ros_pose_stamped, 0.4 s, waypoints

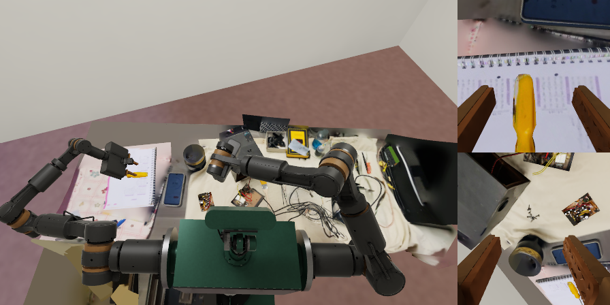R 348 32 291, 25 -3 -97, -86 45 -24, 40. L 424 457 107, 4 -58 -81, -100 -7 0, 47. Camera -130 32 1237, 50 -1 -87, 2 -100 2
right_pose: {position: {x: 0.3476, y: 0.0318, z: 0.2914}, orientation: {x: -0.520, y: 0.845, z: -0.078, w: 0.102}}
right_gripper: {position: 0.0398}
left_pose: {position: {x: 0.4237, y: 0.4573, z: 0.1073}, orientation: {x: 0.694, y: -0.651, z: 0.225, w: 0.209}}
left_gripper: {position: 0.0474}

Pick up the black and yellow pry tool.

right_pose: {position: {x: 0.3881, y: -0.0227, z: 0.2819}, orientation: {x: -0.703, y: 0.703, z: -0.087, w: 0.063}}
right_gripper: {position: 0.0390}
left_pose: {position: {x: 0.4232, y: 0.4578, z: 0.1048}, orientation: {x: 0.696, y: -0.651, z: 0.223, w: 0.207}}
left_gripper: {position: 0.0473}
